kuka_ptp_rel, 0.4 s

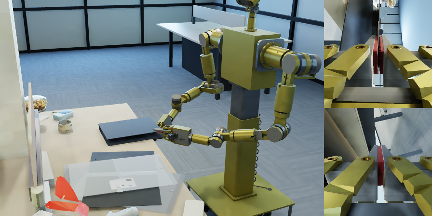R joints -102 93 -112 91 77 -20 -166, 528 -102 -38, 72 67 -18, -27 3 -96, 0. L joints -96 -89 150 -71 -27 -18 -69, 540 -47 35, 62 -78 -1, 1 0 100, 2. Torso joints 173. Base. Camera 1286 1732 872, -38 -86 -34, -92 40 0

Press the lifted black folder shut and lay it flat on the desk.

R: PTP_REL {A1 -0.28, A2 -0.24, A3 -0.04, A4 0.38, A5 0.13, A6 0.07, A7 0.00}
L: PTP_REL {A1 0.86, A2 -0.60, A3 -1.11, A4 -0.82, A5 0.25, A6 0.91, A7 0.99}
L: GRIP(17.1)
